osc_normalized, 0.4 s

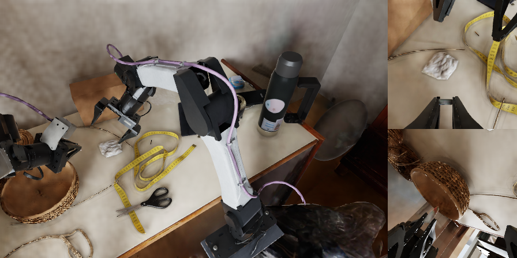R 415 -26 164, 6 74 -67, -59 -52 -62, 89. L 408 75 159, 38 -69 -61, -90 -42 -9, 11. Camera -137 16 712, 57 -36 -74, -52 -85 1

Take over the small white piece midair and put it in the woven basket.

[0.039, -0.050, -0.004, -0.135, -0.281, 0.342, -1.00, 0.017, 0.336, -0.022, 0.090, 0.359, 0.264, 0.85]
